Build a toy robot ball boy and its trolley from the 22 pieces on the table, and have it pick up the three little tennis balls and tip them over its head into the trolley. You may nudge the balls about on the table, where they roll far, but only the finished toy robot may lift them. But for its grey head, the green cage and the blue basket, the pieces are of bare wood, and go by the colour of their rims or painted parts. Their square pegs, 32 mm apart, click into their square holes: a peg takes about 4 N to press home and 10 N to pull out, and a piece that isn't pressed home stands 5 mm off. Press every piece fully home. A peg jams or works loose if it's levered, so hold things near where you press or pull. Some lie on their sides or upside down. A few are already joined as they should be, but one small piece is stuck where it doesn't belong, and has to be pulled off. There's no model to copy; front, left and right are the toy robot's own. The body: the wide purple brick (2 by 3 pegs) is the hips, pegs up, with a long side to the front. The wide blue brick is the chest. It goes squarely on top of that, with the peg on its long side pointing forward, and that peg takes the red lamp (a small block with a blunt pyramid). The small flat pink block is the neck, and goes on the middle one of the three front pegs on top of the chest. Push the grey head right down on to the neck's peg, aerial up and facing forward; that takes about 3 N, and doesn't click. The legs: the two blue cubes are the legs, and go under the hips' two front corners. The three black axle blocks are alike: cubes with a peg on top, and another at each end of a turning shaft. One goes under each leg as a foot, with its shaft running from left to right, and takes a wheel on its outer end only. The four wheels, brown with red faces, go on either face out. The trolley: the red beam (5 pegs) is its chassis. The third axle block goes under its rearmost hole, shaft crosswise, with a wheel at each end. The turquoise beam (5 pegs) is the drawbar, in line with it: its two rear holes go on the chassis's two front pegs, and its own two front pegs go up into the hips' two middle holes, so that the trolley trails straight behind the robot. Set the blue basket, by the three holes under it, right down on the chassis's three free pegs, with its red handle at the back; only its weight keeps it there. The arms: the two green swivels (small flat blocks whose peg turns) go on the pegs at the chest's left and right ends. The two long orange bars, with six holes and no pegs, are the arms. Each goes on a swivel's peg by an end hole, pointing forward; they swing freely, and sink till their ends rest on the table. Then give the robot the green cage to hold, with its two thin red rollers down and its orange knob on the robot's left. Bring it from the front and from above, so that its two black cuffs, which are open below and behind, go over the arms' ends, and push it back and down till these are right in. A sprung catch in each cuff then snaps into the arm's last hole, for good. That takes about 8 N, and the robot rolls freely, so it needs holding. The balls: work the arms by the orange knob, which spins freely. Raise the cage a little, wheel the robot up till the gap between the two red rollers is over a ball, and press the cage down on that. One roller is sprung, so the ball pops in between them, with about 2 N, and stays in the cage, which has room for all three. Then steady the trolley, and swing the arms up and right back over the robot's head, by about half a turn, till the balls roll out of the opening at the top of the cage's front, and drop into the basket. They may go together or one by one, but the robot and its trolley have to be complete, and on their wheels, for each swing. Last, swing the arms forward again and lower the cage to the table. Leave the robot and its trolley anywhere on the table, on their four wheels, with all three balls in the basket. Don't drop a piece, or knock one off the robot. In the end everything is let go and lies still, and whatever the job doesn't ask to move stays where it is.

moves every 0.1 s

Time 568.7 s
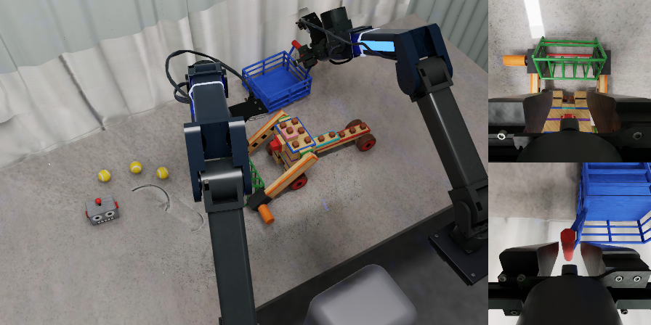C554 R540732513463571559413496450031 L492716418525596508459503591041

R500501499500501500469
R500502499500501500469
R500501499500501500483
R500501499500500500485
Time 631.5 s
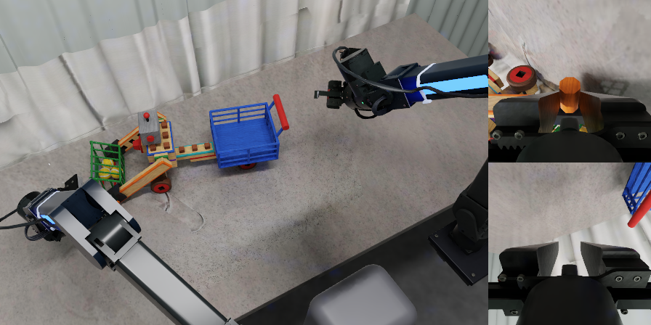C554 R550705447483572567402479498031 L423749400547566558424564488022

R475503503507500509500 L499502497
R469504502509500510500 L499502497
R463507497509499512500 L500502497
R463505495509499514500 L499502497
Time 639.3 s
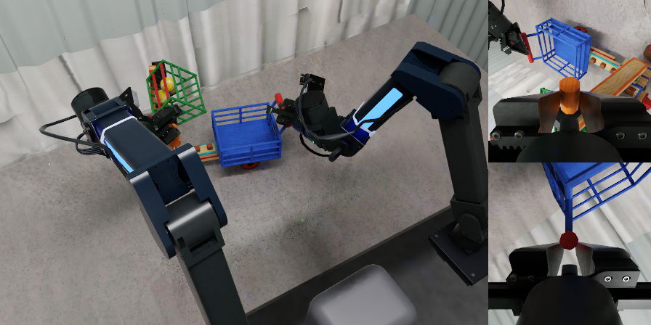C554 R517715450460543581417445488017 L468688408549566556427567486022

R494500496499497501490 L534517513503502503490
L528518512502500504490
R504498504 L524513511502499503490
R505498505502503499490 L515505509503499501490
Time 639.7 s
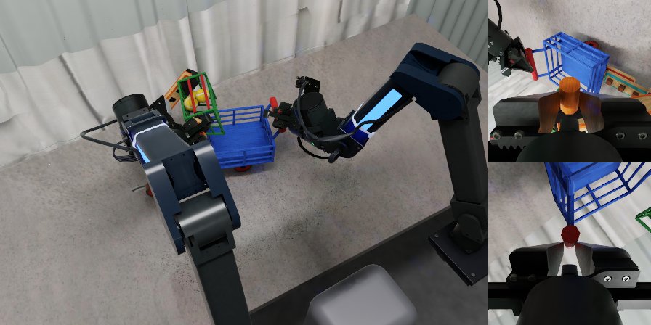C554 R515716448456544578419443486017 L479697410549568554425565486022

R505498504502503499490 L511503508503499501490
R505498504502503499490 L511502508504499501490
R505498504502502499490 L512503508504500501490
R505498504 L509500508504500501490
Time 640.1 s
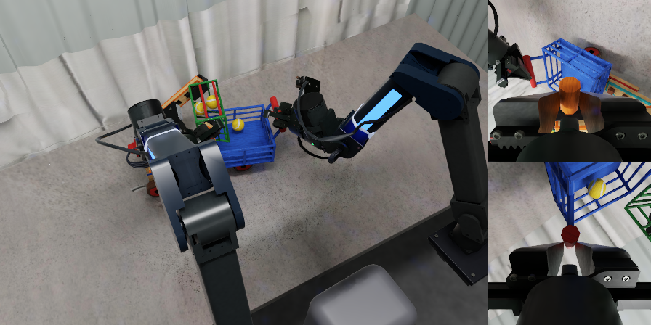C554 R515715448456544578419444486017 L484702410549568554425565486022

R504498503 L505496508504500501490
R504499503 L504496508504500500490
R504499503 L504496507504500500490
R503499503 L505497507504500500490
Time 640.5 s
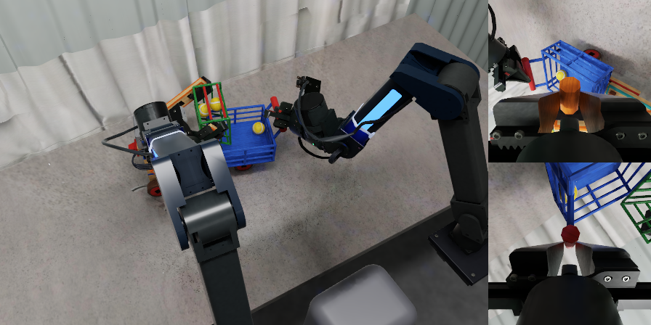C554 R515715448456544579418444485017 L486704411549568554425565485022

R503499502 L505497507504500501490
R502499502 L505498507504500501490
R502499502 L504497507504500500490
R502499502 L503494507504501500490
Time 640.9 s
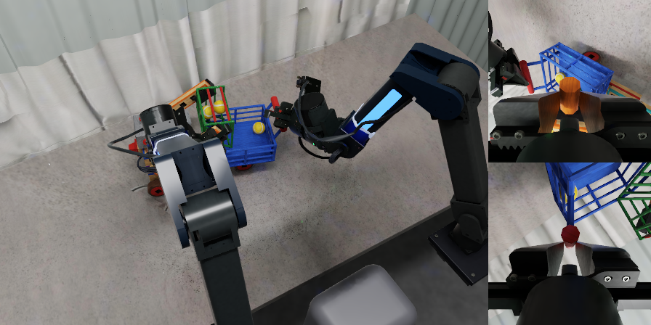C554 R515716448456543579418444485017 L487706411548569555425565485022

R502499502 L501492506504501500490
R502499502 L500491506504500500490
R502499502 L500490506504500500490
R502499502 L500490506504501500490
R502499501 L500490506504501500490
R502499501 L500491505504501500490
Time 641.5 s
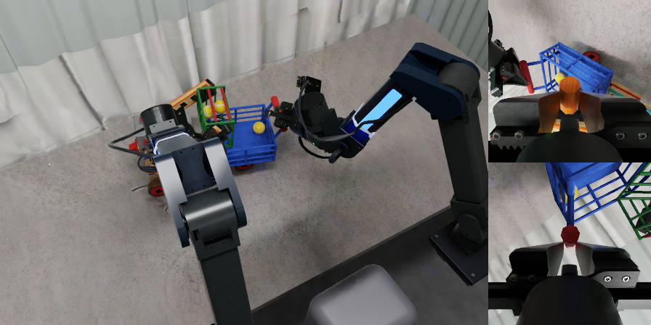C554 R516716448456543579418444486017 L487706412548568555425565485022

L500492505504501500490
L500493504504501500490
L500494504503501501490
L500496504503501501490
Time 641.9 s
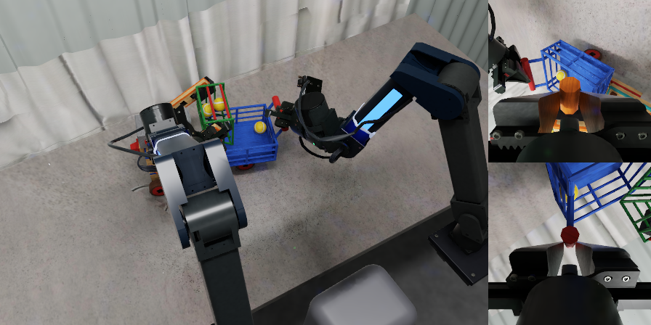C554 R516716449458543579418445486017 L487705412548568556426565485022

L500497503
L500498502
L501498501
L501498501
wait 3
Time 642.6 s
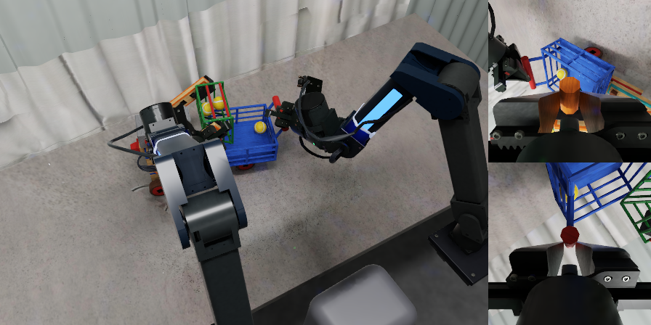C554 R516716449458543580418445486017 L487704412548567556425565486022

hold
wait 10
R497499500 L496494499
R496498499500500499490 L491487498
R496498499500500498490 L485481497
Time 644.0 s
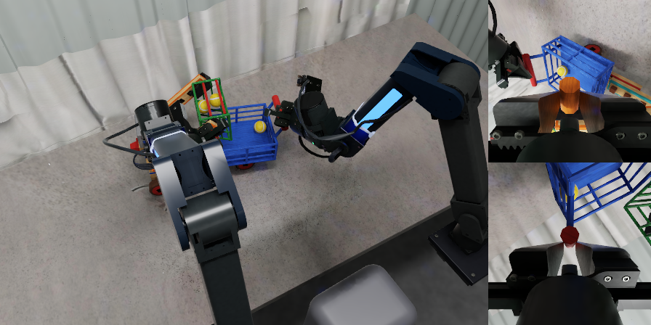C554 R516715449458544580417445487017 L485701412548567557425565487022

R496498498501500497490 L482479496
R496499498501499497490 L483482495
R496499497500499497490 L486486494
R496500497500499497490 L497496496
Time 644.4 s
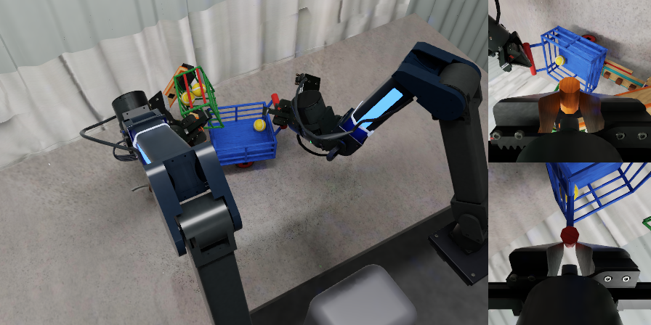C554 R515714449460544580416447487017 L477694412547567558425564487022

R495500497500499496490 L506503499
R496501497500498497490 L516513500
R497501497 L522519502
R497501497 L516515501
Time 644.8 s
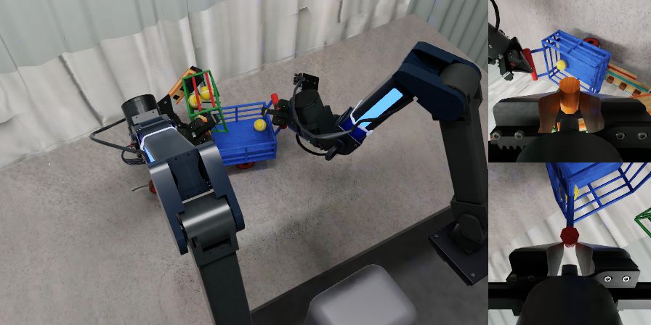C554 R515714449461544581415449487017 L482698412547567558424564488022

R496501497 L512513501
R496501497 L513513501498500498490
R496501497 L512515500
R497501497 L511514500
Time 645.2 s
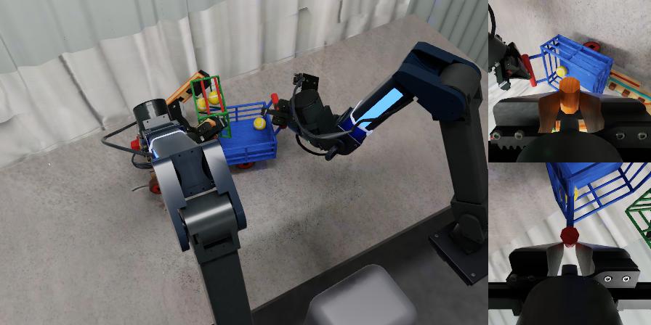C554 R515714449461544581415449487017 L485702413547567558424564488022

R497501497 L507509499498499498490
R497501498 L506508499498499498490
R497502498 L506508499498499498490
R498502498 L507510499497499498490
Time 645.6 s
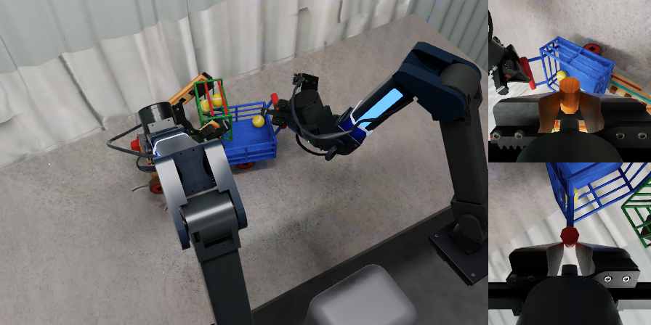C554 R515714449461544581415450486017 L487704413547566558424564488022

R498502498 L507511499497499498490
R498502498 L507511498497499498490
R498502498 L506508498498499498490
R498502498 L504505497497499498490
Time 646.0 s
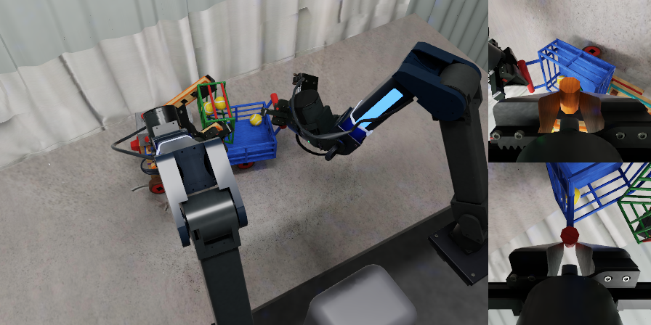C554 R515714449461544581415450486017 L488706414547566558424564488022

R498502498 L504504497497500498490
R499502498 L504503497497500498490
R499502499 L504503497497500498490
R499502499 L504503497497500498490
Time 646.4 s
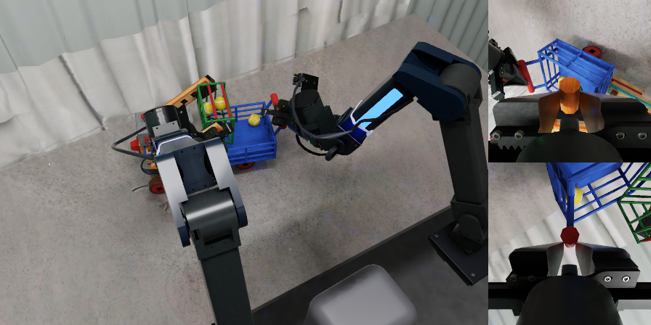C554 R515714449460544581415449486017 L488706414547566558424564488022

R499502499 L504503497497500498490
R499501499 L504503497498500498490
L503503497
L502502498
L502502498
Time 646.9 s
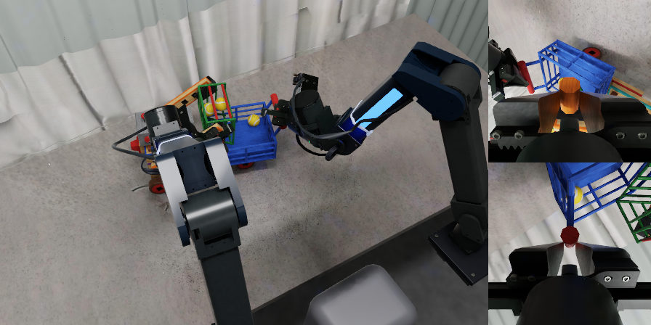C554 R515714449460544581415449486017 L488706413547567557424564488022

L502502498
L501501499
hold
L499498501
